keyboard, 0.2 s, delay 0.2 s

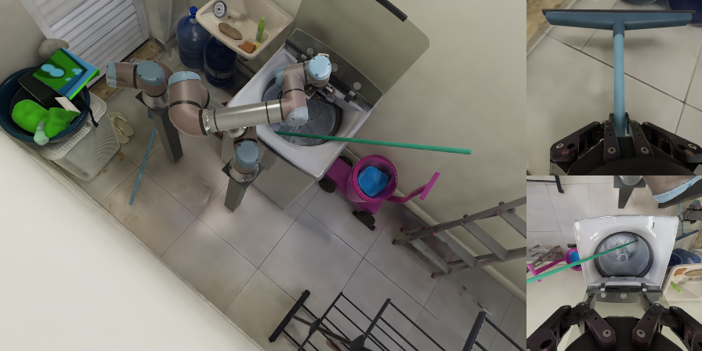R 428 1140 778, 31 88 36, -77 2 63, 87. L -431 2353 1273, 4 98 21, 98 0 -19, 24. Camera 2448, 15 94 30, 99 -16 0

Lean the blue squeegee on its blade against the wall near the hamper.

L> a1 r2 w3 k1 x24
